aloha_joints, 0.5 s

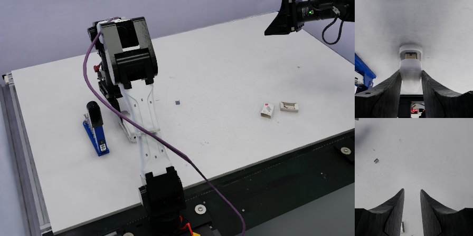R joints 4 70 49 -4 -32 3, 354 -188 213, 72 59 -36, 52 -81 -27, 25. L joints -4 130 105 -73 1 -6, 368 275 36, -14 0 -99, 3 -100 0, 28. Camera -425 479 755, 67 -31 -67, -42 -91 0
[-0.064, 2.275, 1.835, -1.270, 0.017, -0.099, 0.31, 0.065, 1.224, 0.861, -0.073, -0.563, 0.051, 0.28]

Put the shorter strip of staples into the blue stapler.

[-0.064, 2.218, 1.829, -1.270, 0.018, -0.100, 0.50, 0.065, 1.224, 0.861, -0.073, -0.563, 0.051, 0.28]
